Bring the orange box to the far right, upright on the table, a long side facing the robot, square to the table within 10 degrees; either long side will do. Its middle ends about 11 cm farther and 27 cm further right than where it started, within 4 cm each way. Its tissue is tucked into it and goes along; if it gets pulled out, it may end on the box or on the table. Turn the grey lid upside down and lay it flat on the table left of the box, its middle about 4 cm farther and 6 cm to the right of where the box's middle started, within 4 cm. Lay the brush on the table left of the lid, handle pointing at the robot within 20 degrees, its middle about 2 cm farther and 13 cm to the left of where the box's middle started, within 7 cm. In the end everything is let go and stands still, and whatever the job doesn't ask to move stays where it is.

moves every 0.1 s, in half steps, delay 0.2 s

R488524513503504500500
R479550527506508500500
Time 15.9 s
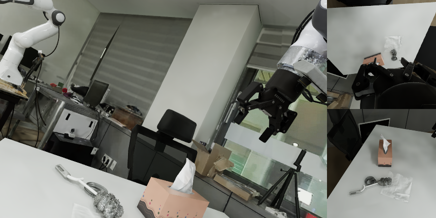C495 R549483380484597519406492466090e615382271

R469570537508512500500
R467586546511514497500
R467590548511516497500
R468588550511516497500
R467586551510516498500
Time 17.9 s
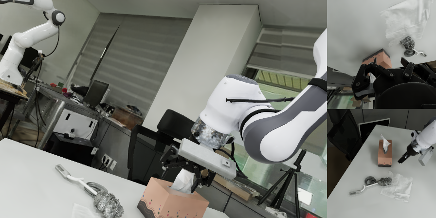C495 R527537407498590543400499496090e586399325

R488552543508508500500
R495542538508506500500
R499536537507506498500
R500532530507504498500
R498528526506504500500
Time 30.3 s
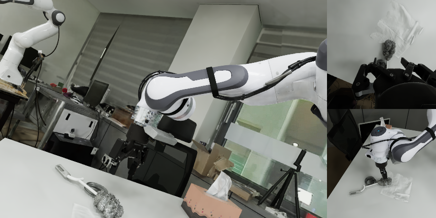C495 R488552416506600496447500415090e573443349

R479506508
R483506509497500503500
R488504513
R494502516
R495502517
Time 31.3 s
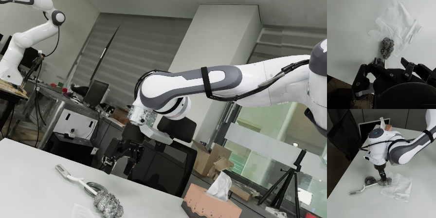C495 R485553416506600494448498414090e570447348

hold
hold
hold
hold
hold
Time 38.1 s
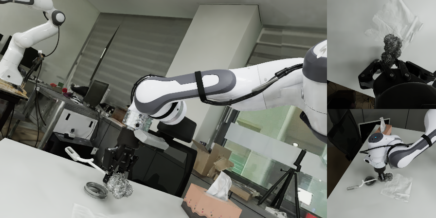C495 R483557414506600494446498416042e568450348

R504500501
R512496508500482497490
R518492516500466497490
R525488523500454497490
R531486528500448497490
R535484529500446494490
R535482527498444493490
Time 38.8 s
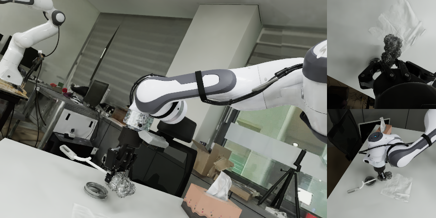C495 R484557416506600495460498408041e568450348

R534480525498444493490
R530480524498444493490
R530482524498444493490
R530482524498444493490
R528482526498444493490
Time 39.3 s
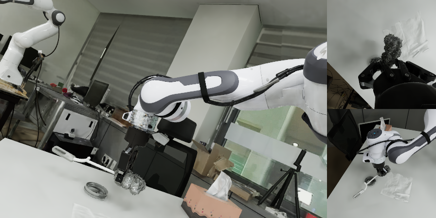C495 R489554422511599498495499400041e569450348

R530482527500444492490
R528482528501444493490
R528482528502444491490
R527482527502444491490
R525482528502444491490
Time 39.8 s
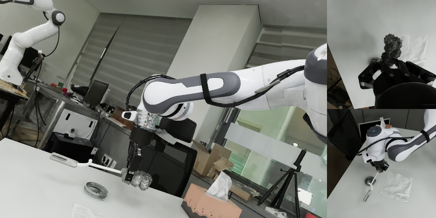C495 R493552427514599503530499405041e570450349

R524482530504442493490
R523480531504442493490
R521482533505442494490
R520482532507442495490
R520484529507442495490
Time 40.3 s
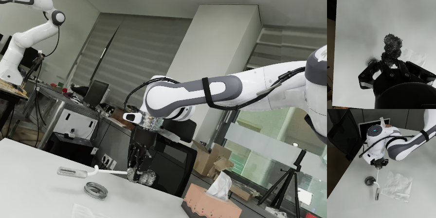C495 R497551434517598511562498421041e571450350

R520484526507442495490
R521484524506442497490
R520484523506442497490
R520484523506442497490
R521486522506442497490
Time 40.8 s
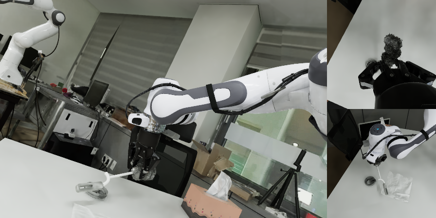C495 R499550441514597520585499448041e574449351

R521486522507442498490
R519486520507442498490
R519484520506442500490
R518484519504442498490
R518484519503442500490
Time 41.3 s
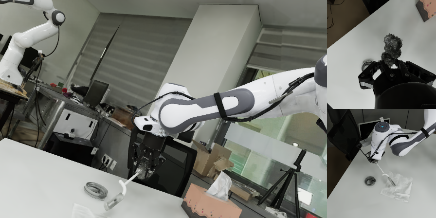C495 R501550449507596528598499481041e579447353

R516486518504442501490
R515490519503442503490
R514496518503442503490
R511510521500444503490
R508522524500448503490
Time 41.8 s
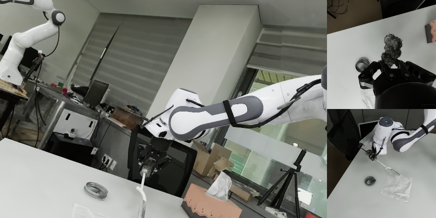C495 R504548455497595531598498517041e586447356

R504548517499464504490
R496566513500480506490
R488580511499490507490
R484580512500496506490
R482558514
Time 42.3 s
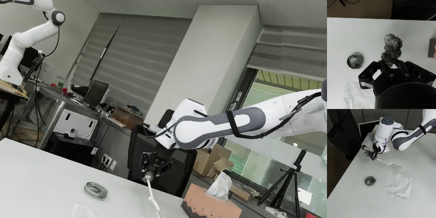C495 R507555459490595529591497541041e590452358

R482548516
R485540519503500503463
R488536519503500503463
R490536518503500503463
R494528513
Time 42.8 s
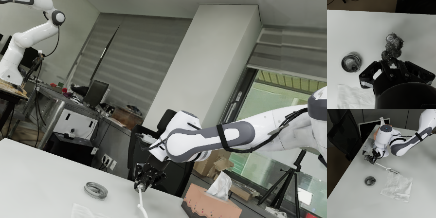C495 R506566459488595528590499543037e587463358

R493522510
R493520510
R493518507
R493520507
R495522506
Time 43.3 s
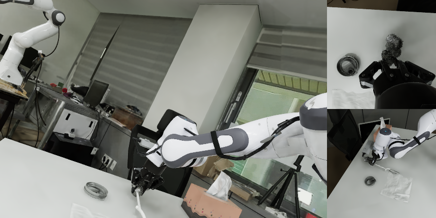C495 R505571461488595529590498543037e585469357

R496518504
R496512504
R497508503
R496506502
R497504500
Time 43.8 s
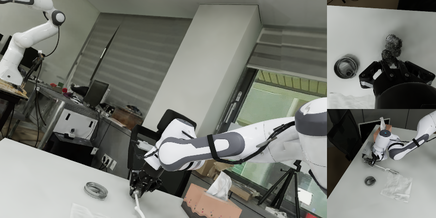C495 R505573462488595529590498543037e583472356

R497504500
hold
hold
hold
hold
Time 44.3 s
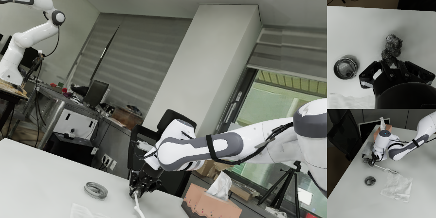C495 R504574462488595529590499543037e583473356

hold
hold
hold
R500498500500500500540
R500498500500500500540
R503498500500500500540
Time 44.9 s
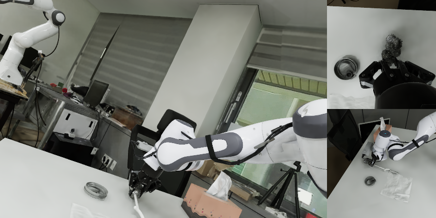C495 R504574462487595529590499543037e582473356

R503498500500500500540
R503500500500500500537
R501500499500500500528
R501500499500500500520
R501500499500500500511
